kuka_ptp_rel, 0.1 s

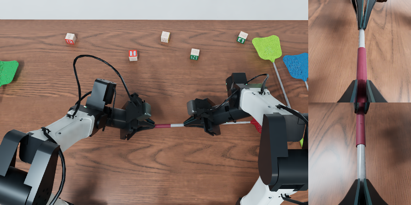R joints 2 106 59 -49 -56 -96, 283 -106 96, -8 83 -55, 100 7 -3, 7. L joints -20 98 46 -9 57 45, 276 11 108, -1 -87 -49, -98 -8 16, 12. Camera 3 -16 893, 41 2 -91, 1 -100 -2

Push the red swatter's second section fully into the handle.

R: PTP_REL {A1 -0.03, A2 0.15, A3 -0.01, A4 0.02, A5 -0.10, A6 -0.14}
R: GRIP(1.6)
L: PTP_REL {A1 0.00, A2 0.02, A3 0.00, A4 0.03, A5 0.09, A6 0.02}
L: GRIP(7.5)
